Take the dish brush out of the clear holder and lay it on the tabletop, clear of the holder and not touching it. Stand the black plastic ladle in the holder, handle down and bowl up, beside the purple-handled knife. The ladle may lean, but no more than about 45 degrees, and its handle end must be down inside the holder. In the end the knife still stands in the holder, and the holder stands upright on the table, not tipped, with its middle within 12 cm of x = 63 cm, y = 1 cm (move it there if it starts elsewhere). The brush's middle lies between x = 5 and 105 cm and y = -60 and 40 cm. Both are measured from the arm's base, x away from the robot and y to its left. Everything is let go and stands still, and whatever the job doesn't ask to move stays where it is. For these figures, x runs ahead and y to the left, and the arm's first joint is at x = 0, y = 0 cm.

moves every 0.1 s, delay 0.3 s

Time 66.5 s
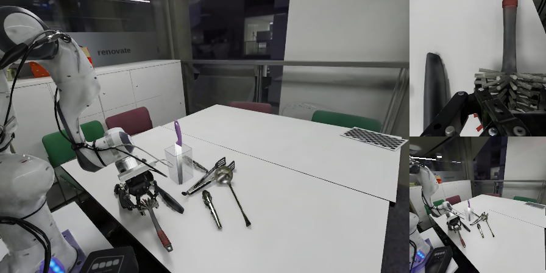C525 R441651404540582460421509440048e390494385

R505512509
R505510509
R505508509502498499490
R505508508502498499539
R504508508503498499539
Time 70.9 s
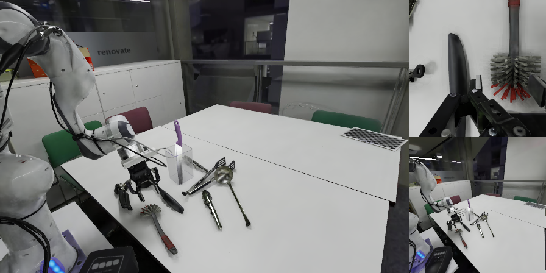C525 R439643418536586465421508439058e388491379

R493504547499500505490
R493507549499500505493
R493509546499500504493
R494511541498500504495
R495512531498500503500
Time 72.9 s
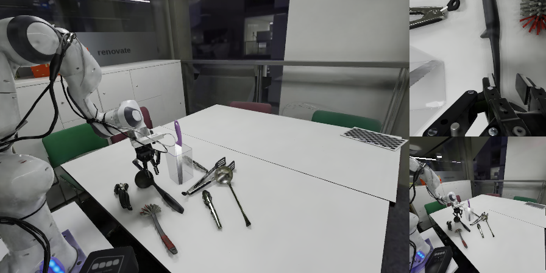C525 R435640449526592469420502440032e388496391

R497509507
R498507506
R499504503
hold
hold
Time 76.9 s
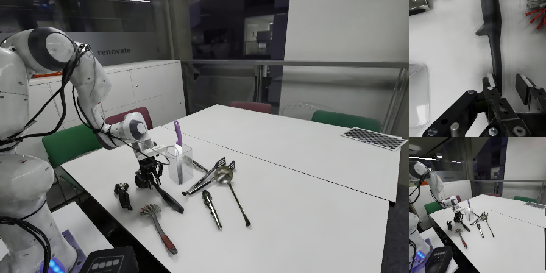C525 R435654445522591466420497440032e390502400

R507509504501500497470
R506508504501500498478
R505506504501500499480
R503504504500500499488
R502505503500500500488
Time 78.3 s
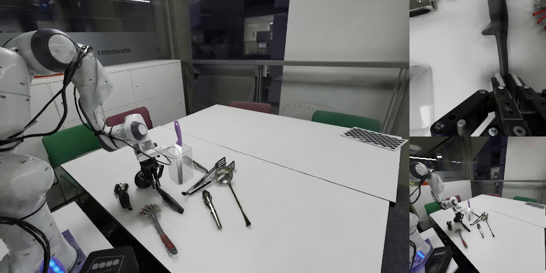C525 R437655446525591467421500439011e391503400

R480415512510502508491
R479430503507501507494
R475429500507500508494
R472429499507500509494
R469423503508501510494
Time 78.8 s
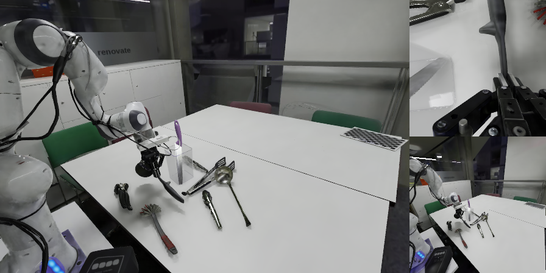C525 R438641453522594476419504442006e390497391

R470416506509501511494
R471413507510500511494
R477411510511500511494
R481412511511500511494
R489417513514500513494
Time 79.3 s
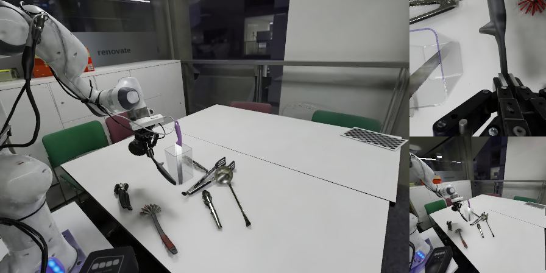C525 R433616458515598486417505445006e384489374

R496422514517501515494
R506431514520501517494
R514438513521501518494
R521447512522500518494
R524453512523500518494
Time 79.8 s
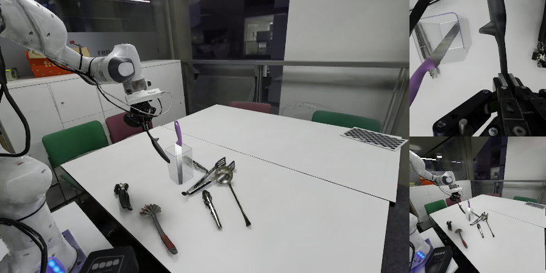C525 R432587465504600504414506450006e380486360

R523460512524500517494
R520464513525500517494
R515470513525500516494
R511476513523499514494
R505481512519498511494
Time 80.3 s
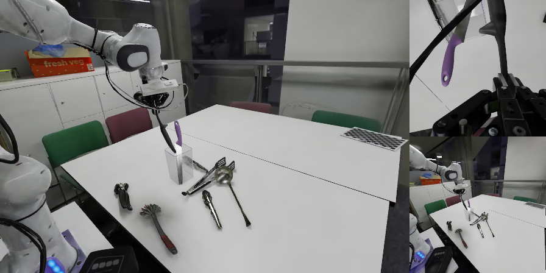C525 R445571469487594532410502457006e382486355

R502485512520499511494
R500486511522499512494
R497488509519499510494
R495492505520499511494
R491493504522499512494
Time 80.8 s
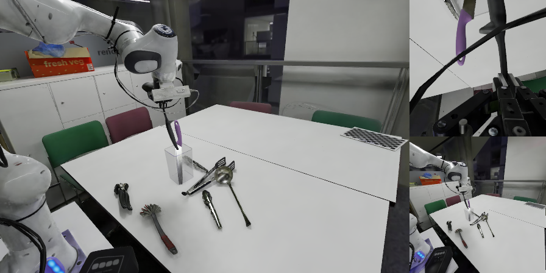C525 R453565471476581554408498462006e384486354

R489493503523499512494
R488493501523499512494
R487491502520498510494
R487489503519498509494
R487488505516497507494
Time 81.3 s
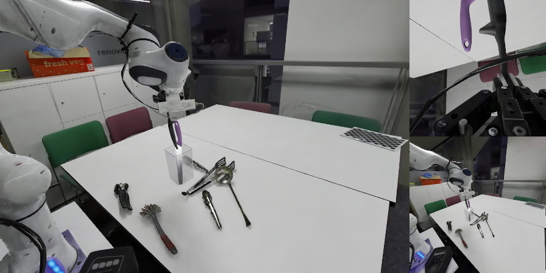C525 R456566471470564571406494466006e386487355

R487487506514497505494
R487487507511497503494
R486486507510496502494
R486485507509496502494
R486485506508496502494
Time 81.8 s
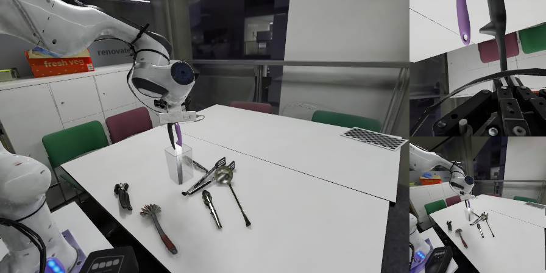C525 R457567470468552579406491468006e388487355

R486485506508496501494
R489488505506497501494
R492491503505498501494
R494493501
R497495499
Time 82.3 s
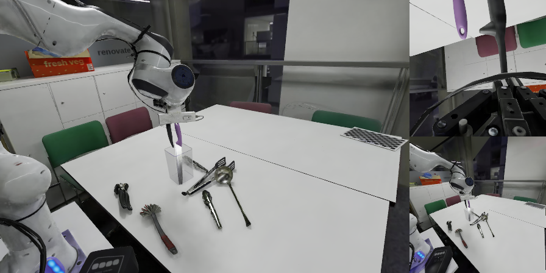C525 R455565471465547581407491465006e388487355

R498497498
R498499498
hold
hold
hold
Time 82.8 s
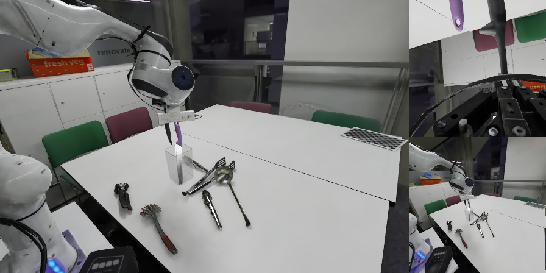C525 R454563472464544582407492463006e388487355

hold
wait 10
R503503500499495499494
R505506499499490500494
R507510497499483500494
R511515496498477501494
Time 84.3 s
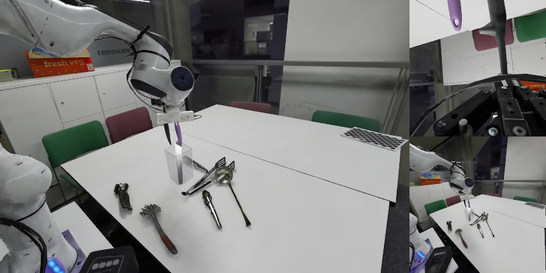C525 R453563472463544582407492463006e388487355

R514525498497477500494
R515533499496479500494
R512545502496485500494
R508551502496490500494
R505553503497494500494
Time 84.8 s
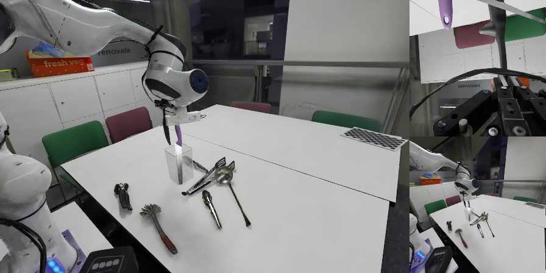C525 R453565470449541575416492447006e393489364

R503550503499496501494
R503548504500497502494
R502547504
R499547504501499502494
R496546505501499501494
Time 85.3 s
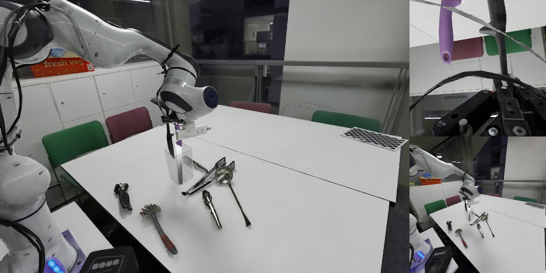C525 R455584470443545568421491439006e399494380

R492540505501499496494
R490535505501500491494
R488528505502501489494
R486521505502501489494
R485514504502501491494
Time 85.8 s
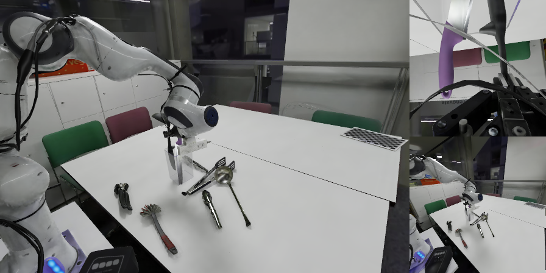C525 R453601472443547567422493438006e402499388

R486508502502501492494
R488504501502501494494
R489502500502501495494
R490502500502502496494
R490502500502502496494
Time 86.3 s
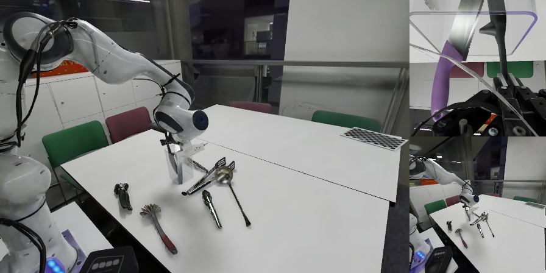C525 R450610473449554567422504437006e400498389

R490503501502501496494
R492501500502501497494
R494501500
R495501499
R496501499
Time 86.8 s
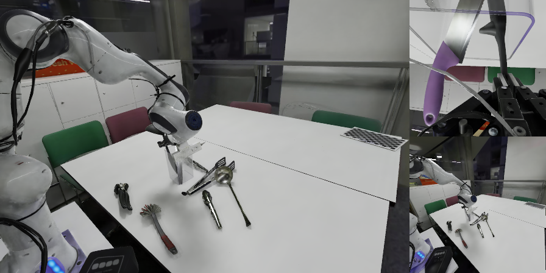C525 R447612474453557567422509438006e398497387

R496501500500501500529
R496501500500501500529
R497501500500501500528
R498500500501501500518
R500498499501501500509
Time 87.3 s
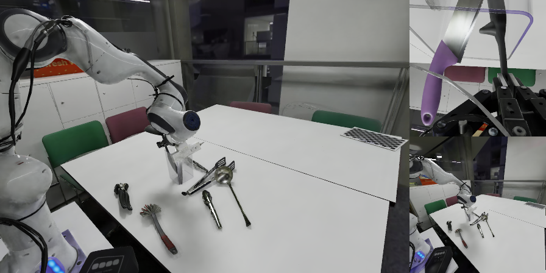C525 R447612474454557568422511438011e397496386

R501497499
R501498499
hold
hold
hold
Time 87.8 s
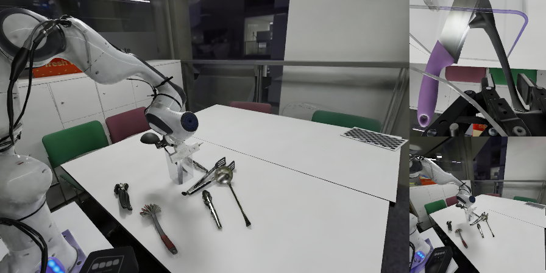C525 R446612474454557569422511439035e397496386

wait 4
R505494493
R510487485
R516478475500500500513
R519471466499499500513
R517468463499499501532
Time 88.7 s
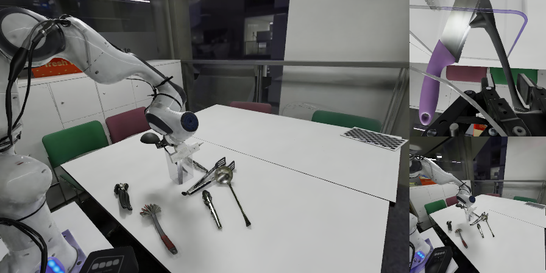C525 R447612473455556569421511440035e397495385

R514469464499499502522
R509474469499499503534
R506479473498498503526
R502485479497498503522
R500489484497498503512
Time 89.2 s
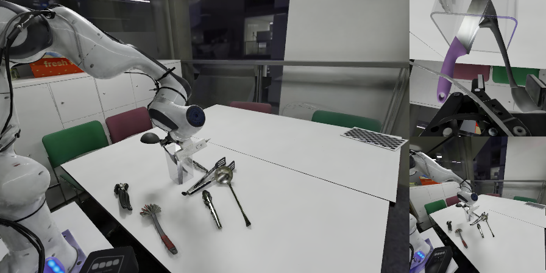C525 R455604465457557570421514441056e397493378

R498493489497498503500
R496496492497498503500
R496498493497498503500
R496499493497498503500
R496499493497498503500
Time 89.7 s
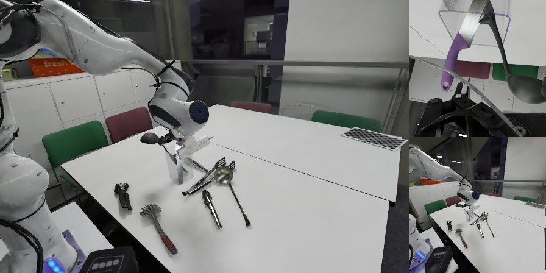C525 R458598459458556571421515441087e397491373

R496499493497498503500
R498499495498499502500
R499498498
hold
hold
R500499502
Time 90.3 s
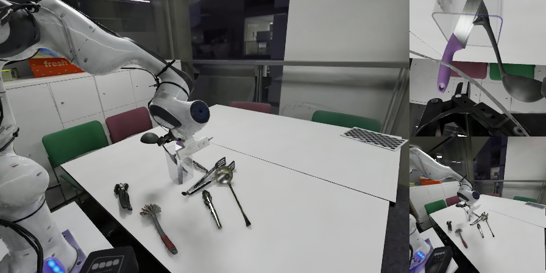C525 R457598457455557569421512440087e397491372

hold
hold
hold
R502501501
R502501501
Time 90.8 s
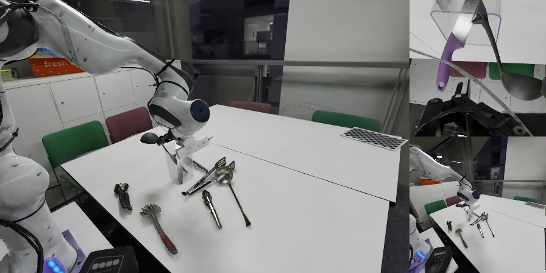C525 R457598457455557569421511439087e397491372

R502501500
hold
hold
hold
hold
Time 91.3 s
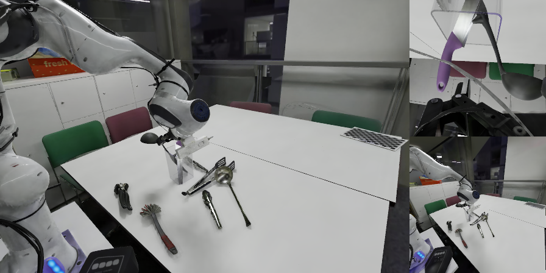C525 R457598457455557569421511439087e397491372

hold
hold
hold
hold
hold
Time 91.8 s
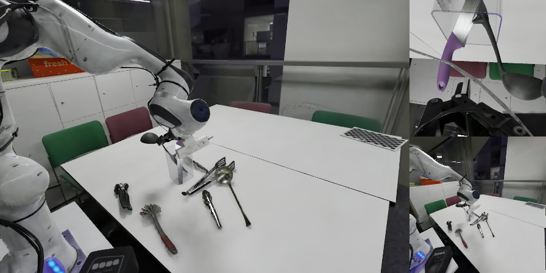C525 R457598457455557569421511439087e397491372

hold
hold
hold
hold
hold
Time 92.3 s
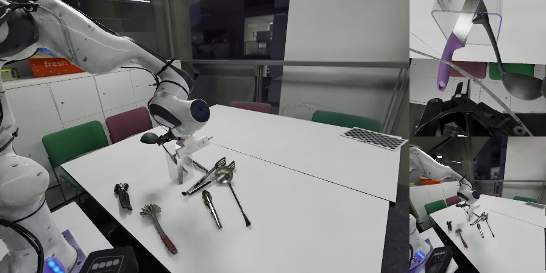C525 R457598457455557569421511439087e397491372

done
